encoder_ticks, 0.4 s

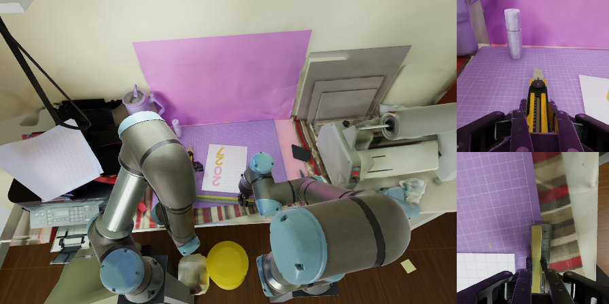R joints 99 -92 147 -150 -78 -72, 292 -71 24, 2 21 -98, -99 14 1, 12. L joints 33 -53 151 -222 -46 135, 480 154 29, 80 3 -59, 4 -100 0, 32. Camera -138 -27 1052, 54 0 -84, -4 -100 -3
3169,1006,3722,344,1155,1228,12,2428,1440,3767,-478,1519,3587,32

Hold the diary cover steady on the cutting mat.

3169,1013,3724,334,1155,1228,0,2429,1455,3762,-490,1519,3589,0
